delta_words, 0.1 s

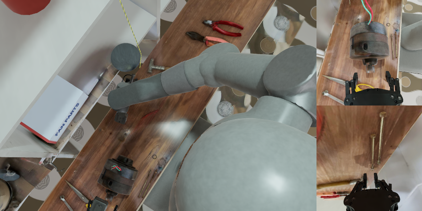R -78 1198 305, 14 90 41, -94 0 33, 18. L -186 1119 -158, 22 82 53, 93 0 -38, 70. Camera 1238, 0 98 17, 100 0 0

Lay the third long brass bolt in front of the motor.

R left 3 down 17 away 10 cw 1 close 2 L right 0
